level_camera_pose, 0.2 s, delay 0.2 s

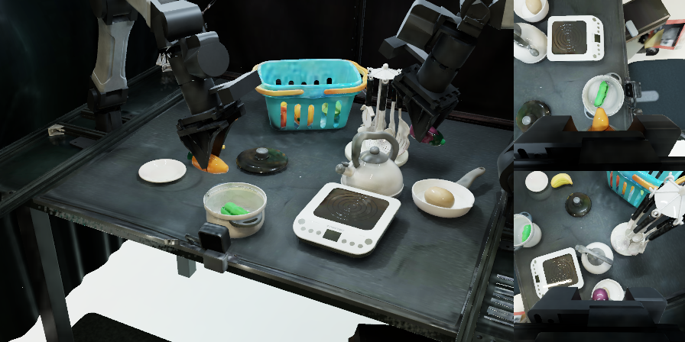R 304 503 1020, -29 91 30, 72 1 69, 24. L -92 538 995, 36 91 -21, -50 0 -87, 30. Camera 656, 0 49 87, 100 1 0
R576626505471591530572501569024 L477634499536591479450500413030

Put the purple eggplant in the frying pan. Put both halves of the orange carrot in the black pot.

R586638505472591529570499571000 L482637493531592474435501424000
